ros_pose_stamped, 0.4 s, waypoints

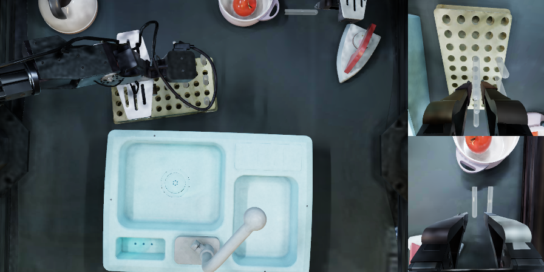R 313 -225 83, 1 34 -94, 100 1 1, 24. L 135 110 88, 3 -18 -98, 99 14 0, 8. Camera 3 1 875, 4 0 -100, 1 -100 0
right_pose: {position: {x: 0.3128, y: -0.2249, z: 0.0830}, orientation: {x: -0.693, y: -0.700, z: -0.126, w: 0.119}}
right_gripper: {position: 0.0241}
left_pose: {position: {x: 0.1355, y: 0.1104, z: 0.0882}, orientation: {x: 0.651, y: 0.753, z: -0.059, w: 0.069}}
left_gripper: {position: 0.0084}

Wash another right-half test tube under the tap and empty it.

right_pose: {position: {x: 0.3125, y: -0.2049, z: 0.0380}, orientation: {x: -0.695, y: -0.699, z: -0.122, w: 0.119}}
right_gripper: {position: 0.0251}
left_pose: {position: {x: 0.1355, y: 0.1104, z: 0.0782}, orientation: {x: 0.652, y: 0.751, z: -0.065, w: 0.077}}
left_gripper: {position: 0.0000}
